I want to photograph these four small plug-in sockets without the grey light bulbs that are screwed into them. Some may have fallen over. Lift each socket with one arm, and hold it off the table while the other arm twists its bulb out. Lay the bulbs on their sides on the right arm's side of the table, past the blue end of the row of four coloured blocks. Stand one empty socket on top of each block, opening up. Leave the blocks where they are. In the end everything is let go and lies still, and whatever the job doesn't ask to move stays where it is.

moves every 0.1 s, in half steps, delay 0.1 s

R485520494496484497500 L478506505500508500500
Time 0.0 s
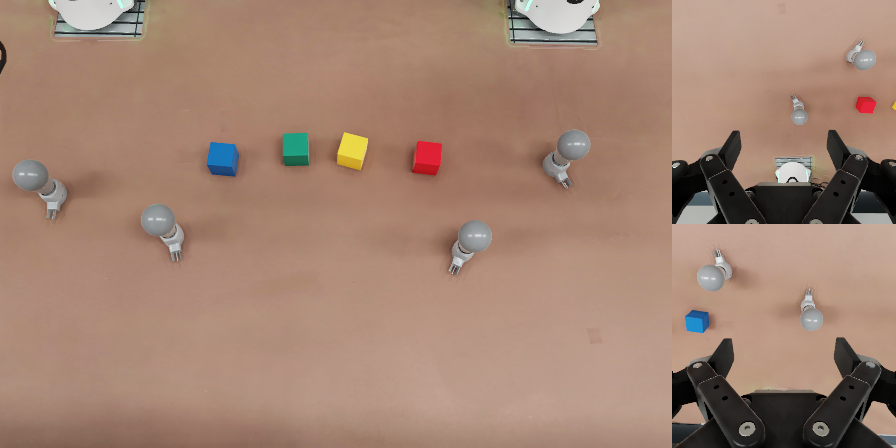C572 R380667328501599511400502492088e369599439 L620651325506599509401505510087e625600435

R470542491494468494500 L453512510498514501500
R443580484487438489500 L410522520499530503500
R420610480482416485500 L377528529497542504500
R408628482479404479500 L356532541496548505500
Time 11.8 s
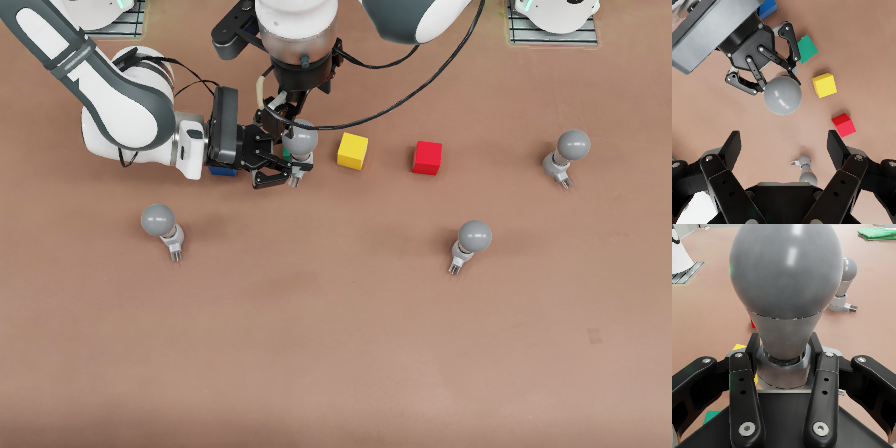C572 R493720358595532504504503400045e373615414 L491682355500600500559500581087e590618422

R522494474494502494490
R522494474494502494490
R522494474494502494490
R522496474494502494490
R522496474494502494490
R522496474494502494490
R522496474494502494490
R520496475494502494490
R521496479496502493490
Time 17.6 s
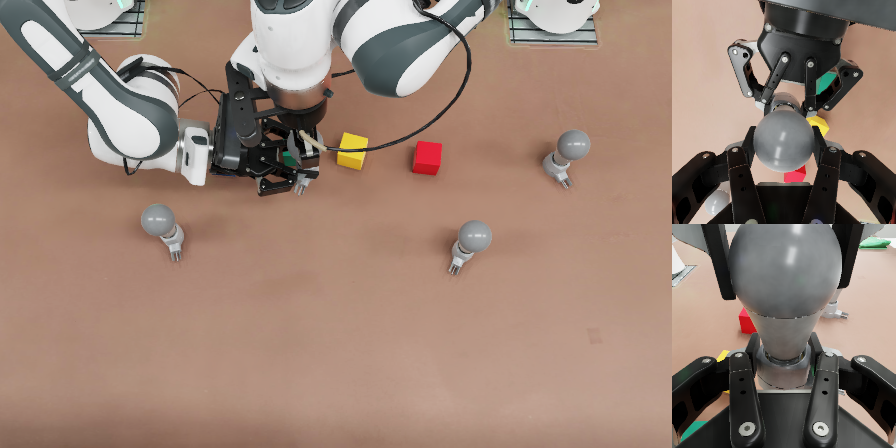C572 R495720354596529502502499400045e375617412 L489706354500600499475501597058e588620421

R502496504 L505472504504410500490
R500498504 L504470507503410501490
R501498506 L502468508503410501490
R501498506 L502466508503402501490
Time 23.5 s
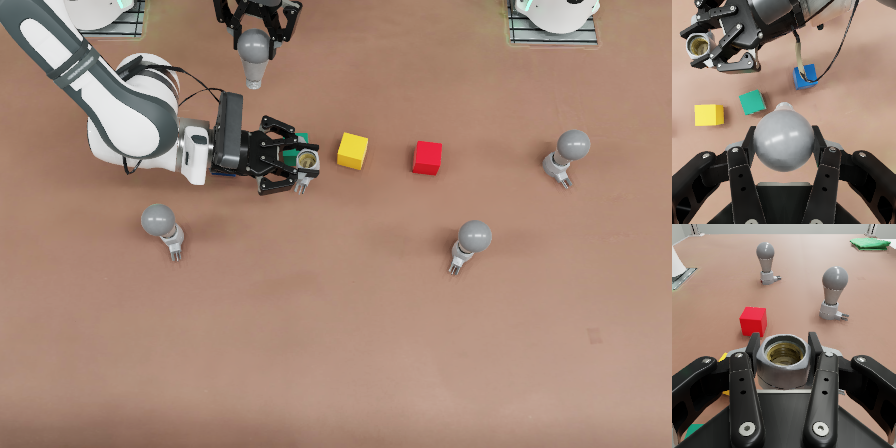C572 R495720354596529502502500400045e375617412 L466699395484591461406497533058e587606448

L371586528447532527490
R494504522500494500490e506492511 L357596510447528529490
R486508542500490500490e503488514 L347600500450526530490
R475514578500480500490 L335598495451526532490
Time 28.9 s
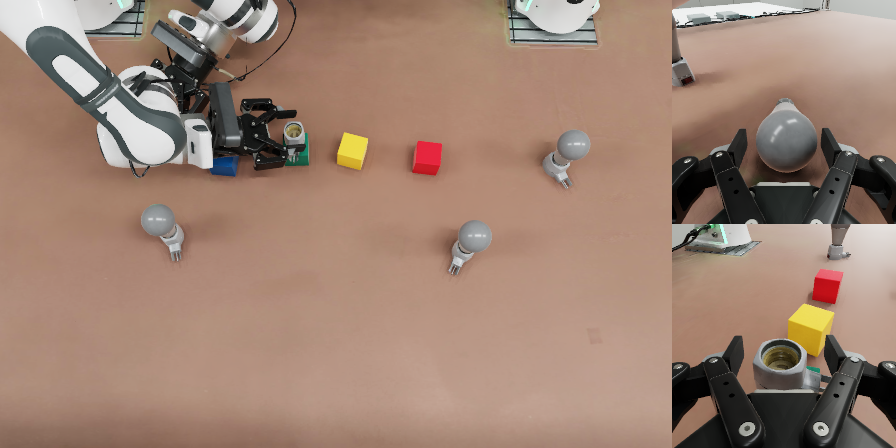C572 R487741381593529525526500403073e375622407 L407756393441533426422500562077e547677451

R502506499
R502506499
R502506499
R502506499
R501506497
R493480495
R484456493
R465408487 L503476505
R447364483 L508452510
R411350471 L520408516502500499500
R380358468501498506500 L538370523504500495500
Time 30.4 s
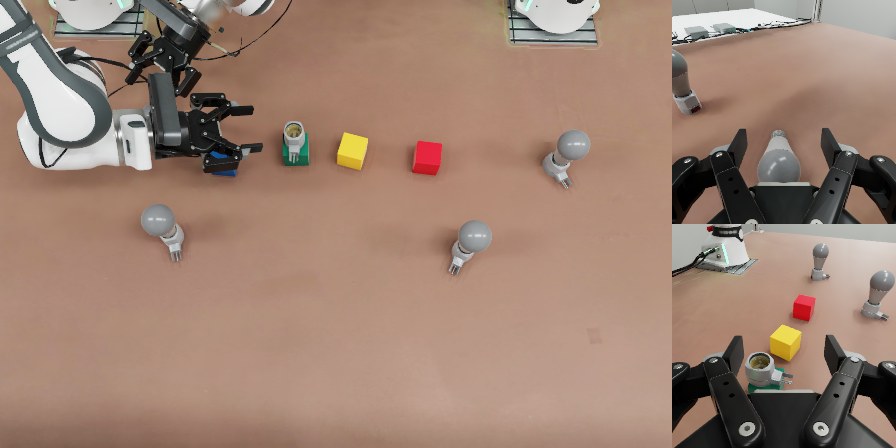C572 R470715368593529524526497404073e368607423 L407737395439534429424498565077e549659451

R353494424507496501500 L707422502545504450500
R360494415507494501500 L713432506547504449500
R365496408506494499500 L714440512547506449500
R367498404506494499500 L710440516545508450500
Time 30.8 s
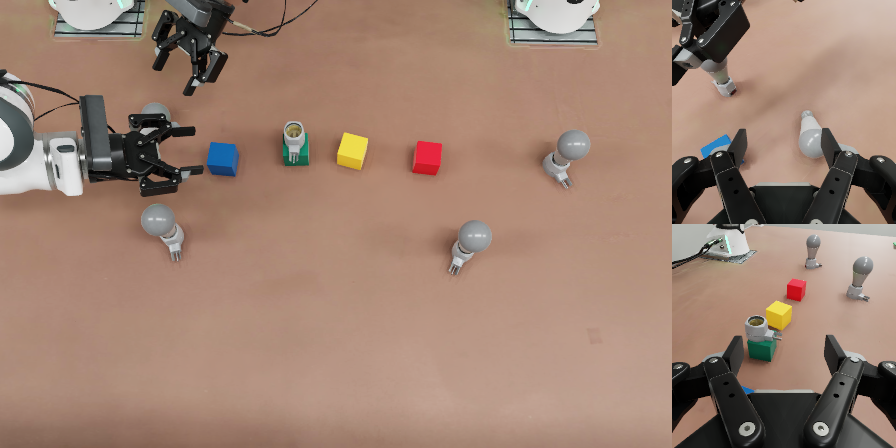C572 R444713355592531525527497404073e360609422 L429720392448563442426500567077e565629443

R367502404506494499500 L706440517544512451500
R366504403508494498500 L702440514541516450500
R370524405508494498500 L701440503537524447500
R375544407508494498500 L695440497535530447500
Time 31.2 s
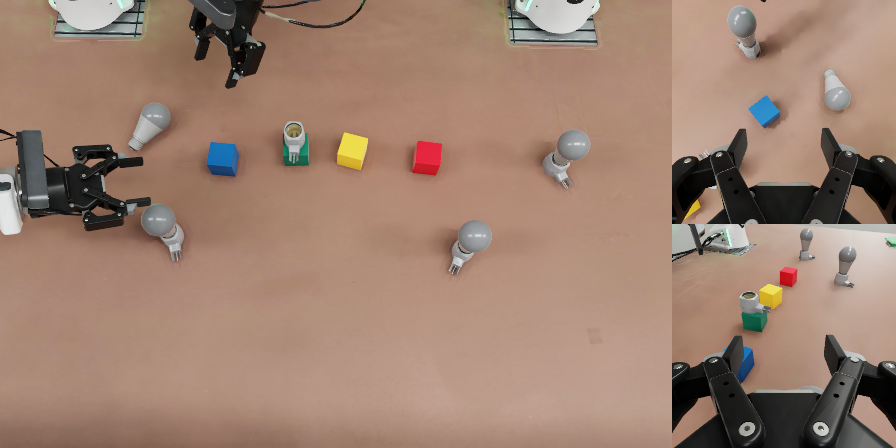C572 R423714341591531527529497404073e353616414 L451709390461584462430500571077e583613439

R409590427506494499500 L682438486533544448500
R440624444508494498500 L670438477529554450500
R480650472507494496500 L642442460525570454500
R506662490504494495500 L615442448521582459500
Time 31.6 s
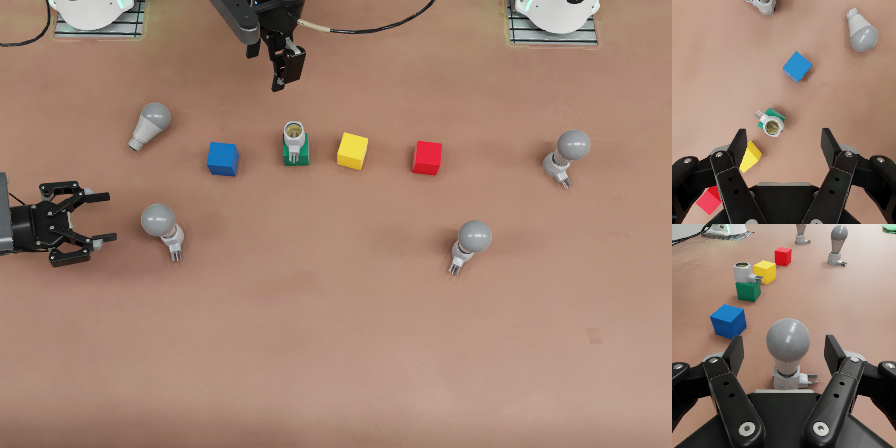C572 R409726330591531528529499404073e346629404 L475698382478596481448505585077e595605439

R517648498 L578450434517594465505
R518630499 L547456428516604471505
R512590498 L521468422517610477506
R504558495 L507476414516612480500
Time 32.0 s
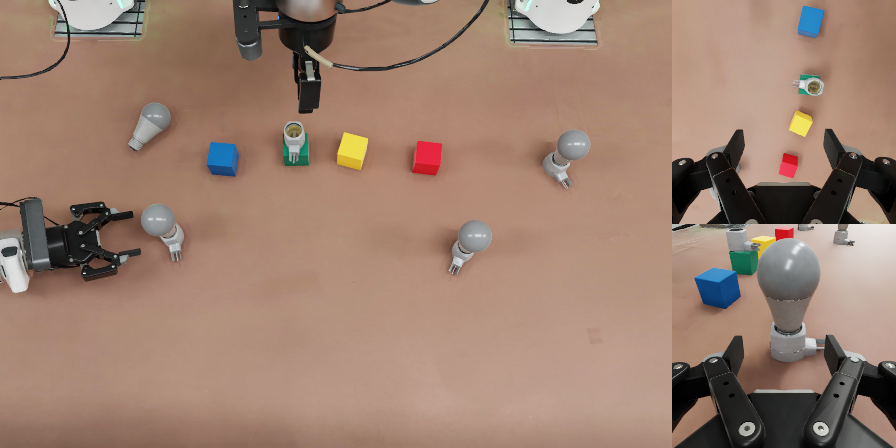C572 R412750331592527529530501405073e344645395 L489687367491599490495509599082e598607434

R496526493496498505500 L503484418514600483500
R492508493496498505500 L499486428512588484500
R490500494496498505500 L495492455512568489500
R490498499 L491492475510552490500
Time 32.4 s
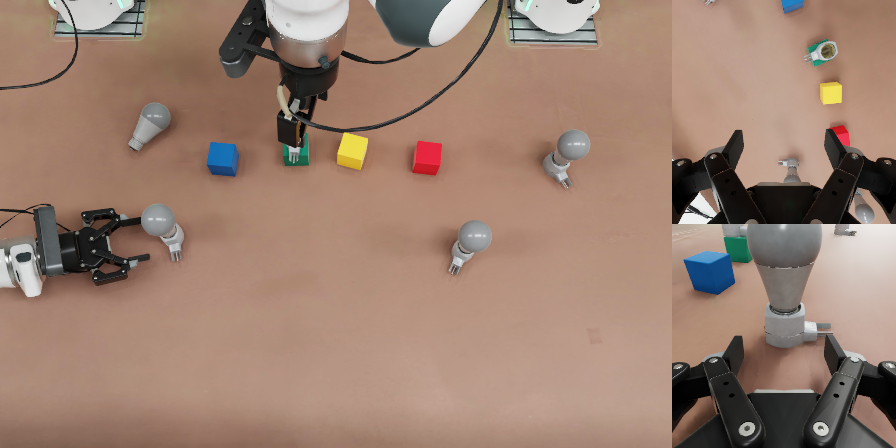C572 R413755330592527529530501405073e345650393 L492683351497600496543505590083e593616422

R491498500 L488496502508534493500
R492500502 L486498519506522494500
R492500502 L488500527504514495500
R492500502 L494500531504510495500
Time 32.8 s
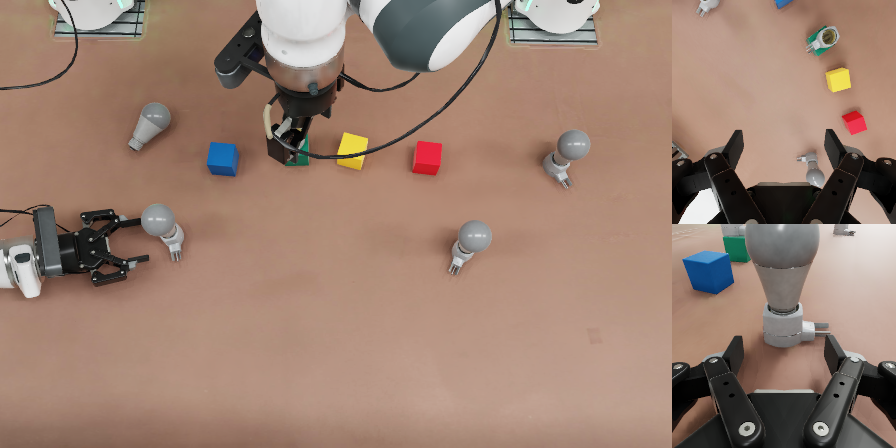C572 R413755330592528529530500405073e345650393 L492682345498600498555503584083e590622417

R492500502 L496500530504510495500
R492500502 L498502529504510495500
R492498502 L498502529503510494500
R494496501 L499502530503510494500
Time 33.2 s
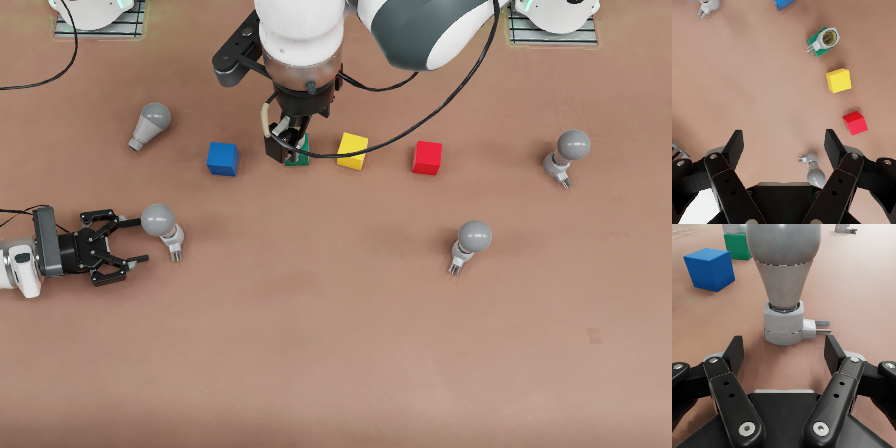C572 R413755330591529530531500405073e345650393 L491682346498600498555503583083e589623417

R496496502 L499502530504510495500
R498494501 L499502530506510494500
R499496503 L499502530506510494500
R499496503 L498502529506510494500
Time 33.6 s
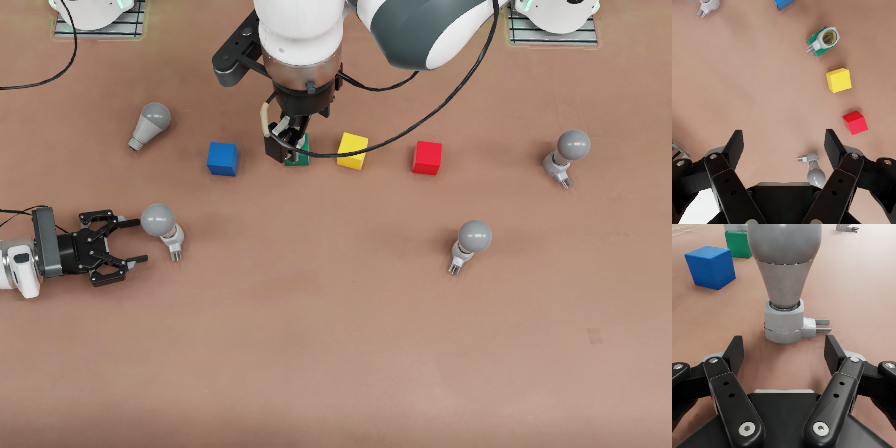C572 R413755330591529530531500405073e345649393 L491682346498600498555503583083e589623418

R499496503 L496504530504510495500
R499496503 L496504530504510495500
R499496503 L496504530504510495500
R499496503 L496504530504510495500
R499496503 L496504530504510495500
R499498503 L496504530504510495500
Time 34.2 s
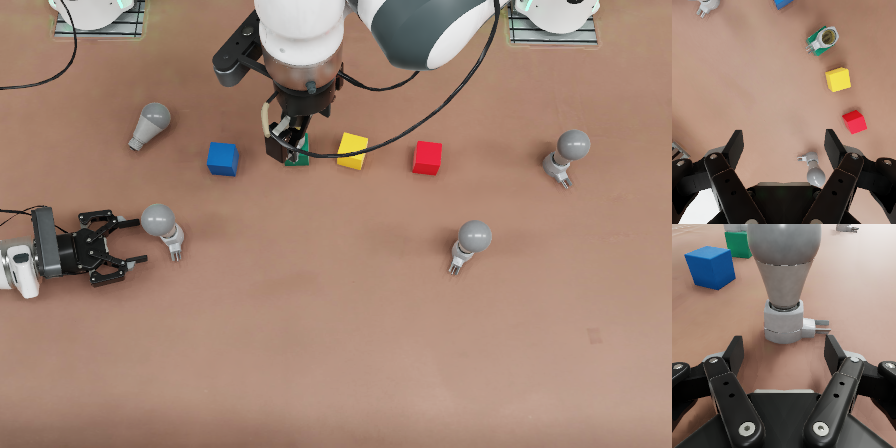C572 R412755329591529530531500405073e345649393 L491682346498600498555502583083e589623418

R500498504 L496504530504510495500
R500500504 L497504527504508495500
R500500504 L499504519503504496500
R500500504 L500502509
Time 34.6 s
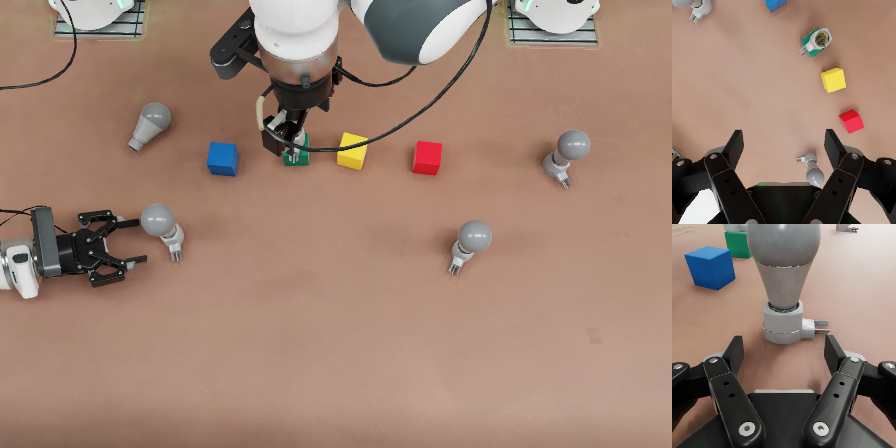C572 R412755329591530530531499405073e345649394 L491682349500600500558500581083e588623418

R500500504
R500500504
R500500504
R525498512
R551496518
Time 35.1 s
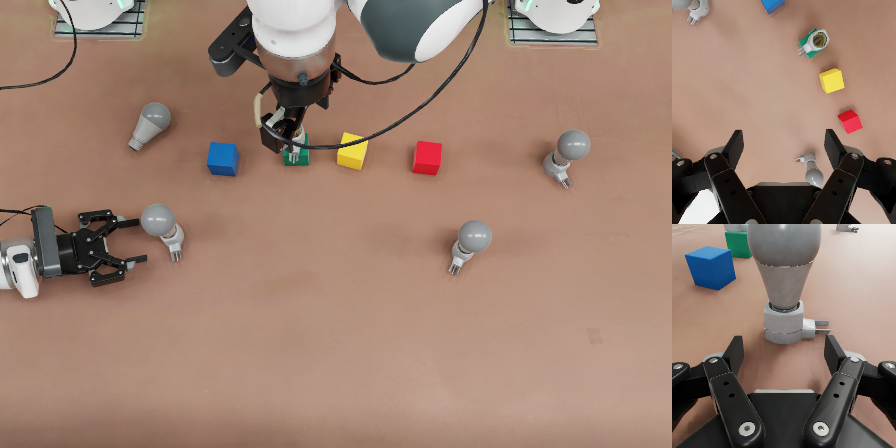C572 R412755330591530530531500405073e345649394 L491682349500600500559500581083e588623418

R571494520
R580492520
R572492515501502497494
R559490508501504497494
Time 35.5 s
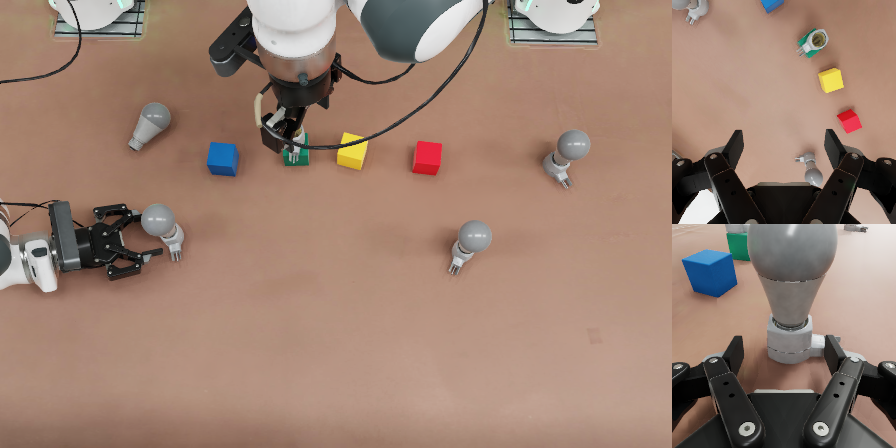C572 R420756334590530532534500406073e347647394 L491682349500600500559500581083e588623418

R542490502500506496493
R529490495500508496500
R520490491500508496491
R515490490500508496493
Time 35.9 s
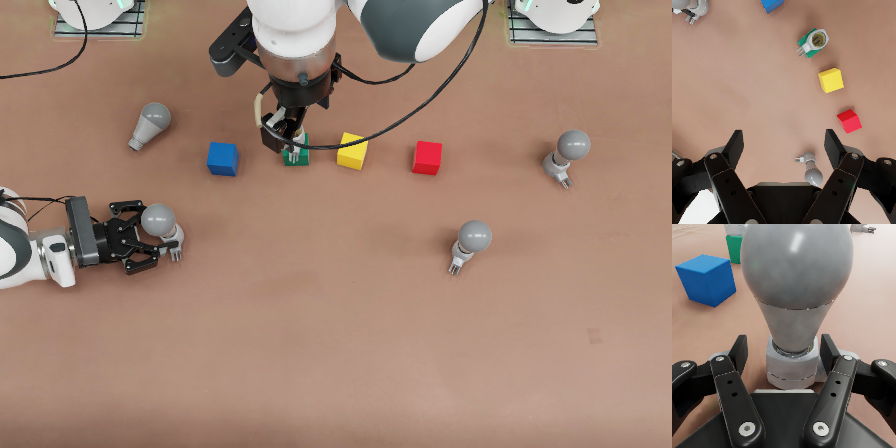C572 R426756336589531533535501406066e350646394 L491682349500600500559500581083e588623418

R514490488500508496493
R514490488500508496500
R514488488500508496500
R514488488500508496500
R514488488500508496500
R514490488502508495500e494502501
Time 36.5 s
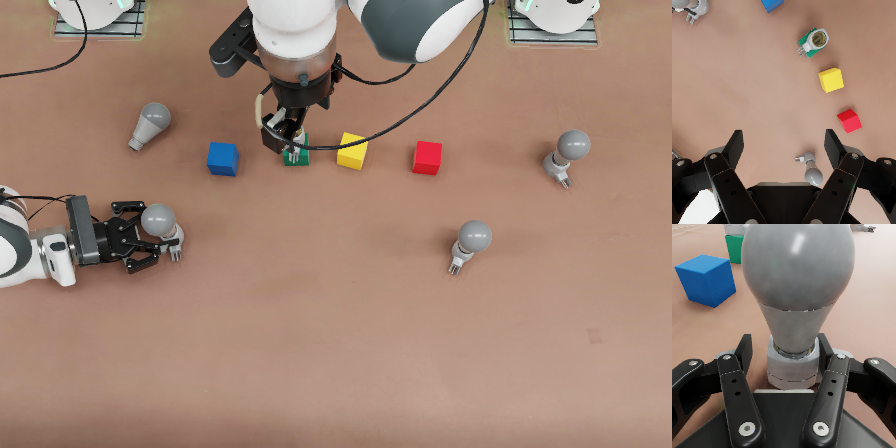C572 R426756336589531533534501406059e350645394 L491682349500600500559500581083e588623418

R514490488502506495500e493504499
R510492490500506496500
R506492490500506496460
R504492491502506495460
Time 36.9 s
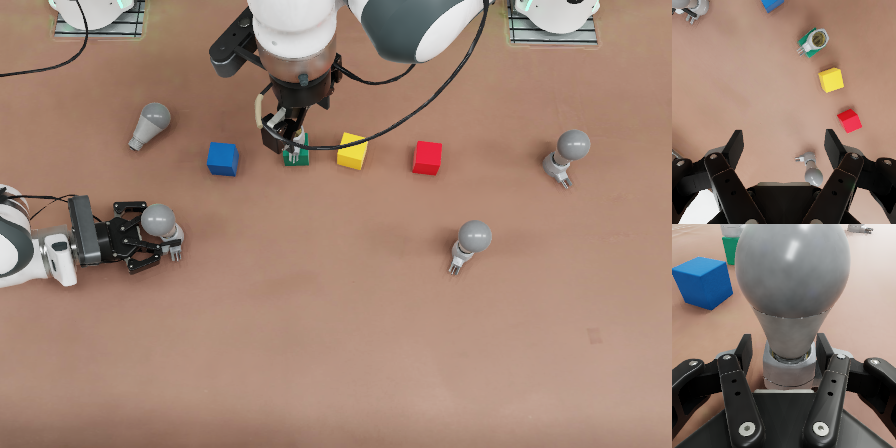C572 R427755335589531532534500406059e350645394 L491682349500600500559500581083e588623418

R502492492502506495460
R502492492502504495460
R502492492502504495460
R502492492502504495460
